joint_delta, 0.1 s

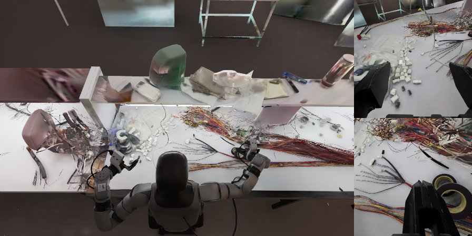R joints -23 -59 -27 37 17 51 76, 286 -359 96, 67 46 -58, 21 -87 -45, 0. L joints 31 50 82 -45 -71 55 -48, 188 219 228, 78 -55 -30, -58 -81 -1, 80. Camera -174 0 1085, 56 0 -83, 1 -100 1

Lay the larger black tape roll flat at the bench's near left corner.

R508502491489505501498500 L501500499493493505508500
